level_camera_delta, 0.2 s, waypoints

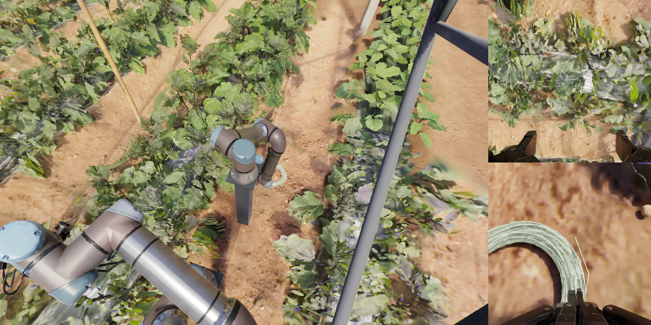R 223 1789 1005, 36 93 -7, -20 0 -98, 2. L -556 727 170, -43 89 15, -30 1 -95, 88. Camera 1941, 0 83 55, 100 0 0

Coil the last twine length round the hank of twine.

R508509496500501499498
